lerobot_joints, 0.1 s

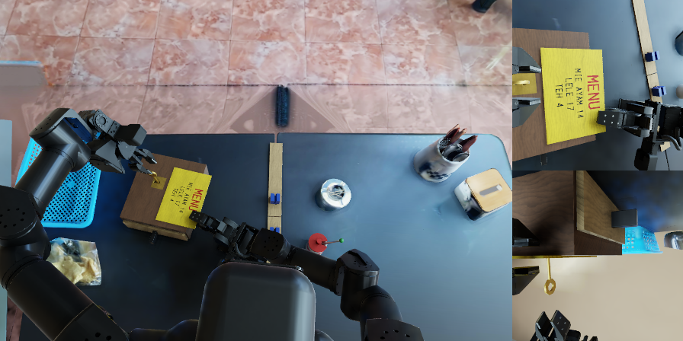R joints -32 -9 88 -61 51 -2 -31, 380 204 87, 38 92 0, 0 0 100, 19. L joints -79 57 -101 -62 32 -17 -79, 484 336 215, -14 -51 -85, -97 25 1, 25. Camera 40 -1 1257, 40 2 -92, 8 -100 1
{"right_j1.pos": -32.4, "right_j2.pos": -9.2, "right_j3.pos": 88.1, "right_j4.pos": -61.5, "right_j5.pos": 51.2, "right_j6.pos": -2.2, "right_j7.pos": -30.5, "right_grip.pos": 18, "left_j1.pos": -79.0, "left_j2.pos": 57.1, "left_j3.pos": -100.6, "left_j4.pos": -62.4, "left_j5.pos": 31.8, "left_j6.pos": -17.0, "left_j7.pos": -78.6, "left_grip.pos": 24}

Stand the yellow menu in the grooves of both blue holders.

{"right_j1.pos": -32.4, "right_j2.pos": -9.4, "right_j3.pos": 88.1, "right_j4.pos": -61.8, "right_j5.pos": 51.2, "right_j6.pos": -2.1, "right_j7.pos": -30.3, "right_grip.pos": 0, "left_j1.pos": -79.1, "left_j2.pos": 57.1, "left_j3.pos": -100.5, "left_j4.pos": -62.4, "left_j5.pos": 31.8, "left_j6.pos": -16.9, "left_j7.pos": -78.6, "left_grip.pos": 24}
